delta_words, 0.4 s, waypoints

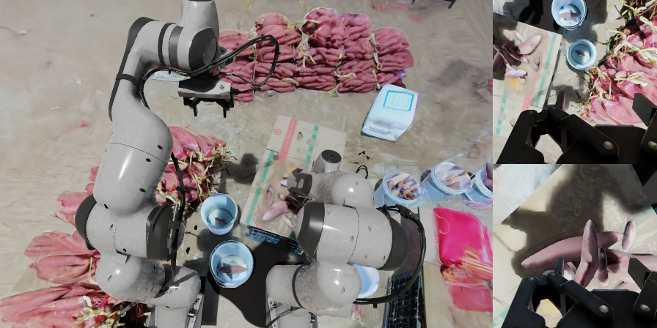R 315 1086 504, 1 100 -1, -85 0 -53, 89. L -102 629 583, 0 100 -9, -100 0 4, 89. Camera 1547, 2 84 54, 100 -2 0

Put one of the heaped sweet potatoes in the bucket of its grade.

R right 1 down 71 near 2 tipaway 1 ccw 4 tipleft 1 close 16 L right 0 tipaway 0
